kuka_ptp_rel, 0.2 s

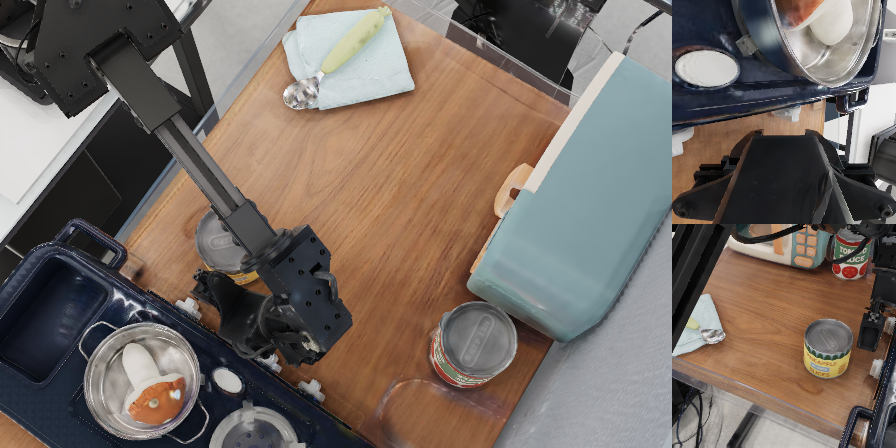R joints -13 47 -20 -17 103 73, 319 -118 46, -68 -13 -73, -73 -5 69, 35. Camera 503 -186 796, -18 24 -95, 80 59 0

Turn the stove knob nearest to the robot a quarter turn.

PTP_REL {A1 -0.03, A2 -0.12, A3 0.27, A4 -0.06, A5 -0.16, A6 -0.01}
GRIP(35.8)
